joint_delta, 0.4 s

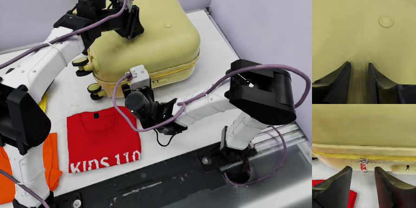R joints 60 91 35 33 56 19, 296 -58 113, 98 3 -21, 4 -100 0, 35. L joints -39 123 118 -19 24 11, 440 -123 253, 40 -84 -37, -90 -43 -2, 31. Camera -117 -8 719, 47 -15 -87, -31 -95 -1

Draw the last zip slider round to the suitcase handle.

R499500500500499499465 L504501489489503504499
